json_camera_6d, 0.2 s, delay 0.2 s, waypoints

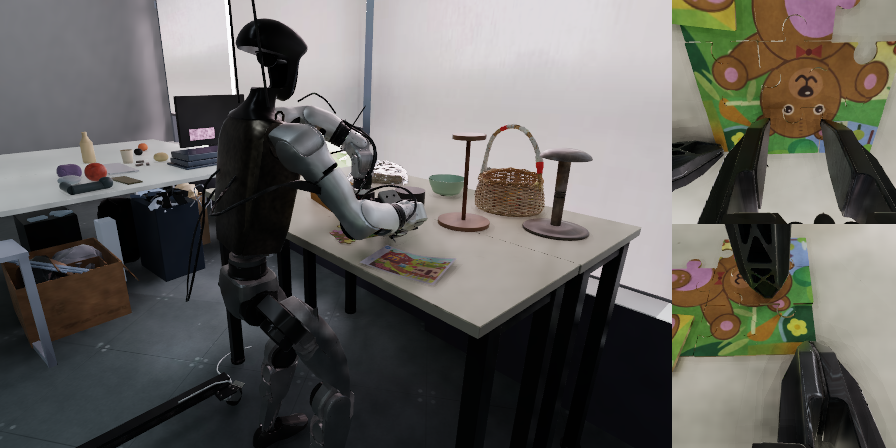R 125 22 1114, -32 25 92, 91 -18 36, 0. L 71 -1 1157, 1 95 31, -43 -28 86, 34. Camera 400, 0 -94 -33
{"right": {"position": [0.125, 0.022, 1.114], "rotation": [-0.253, -0.952, 0.171, 0.914, -0.177, 0.364], "gripper": 0.000}, "left": {"position": [0.071, -0.001, 1.157], "rotation": [-0.902, 0.142, -0.408, -0.432, -0.278, 0.858], "gripper": 0.034}}

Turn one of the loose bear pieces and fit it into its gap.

{"right": {"position": [0.125, 0.022, 1.115], "rotation": [-0.256, -0.951, 0.173, 0.913, -0.178, 0.368], "gripper": 0.000}, "left": {"position": [0.076, -0.006, 1.164], "rotation": [-0.897, 0.144, -0.417, -0.441, -0.271, 0.856], "gripper": 0.017}}
